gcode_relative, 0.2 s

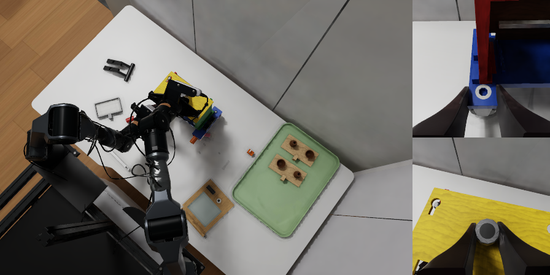R 418 40 248, 66 19 -73, 29 -96 1, 24. L 373 123 61, 87 3 -50, 4 -100 0, 30. Camera 204 -239 1191, 16 14 -98, 64 -77 0

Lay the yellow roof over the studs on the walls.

T1 G91 G1 X0.3 Y1.1 Z-5.6 A-0.1 B0.0 C0.2 S0.0
T2 G91 G1 X0.0 Y0.0 Z0.0 A0.0 B0.0 C0.0 S0.0
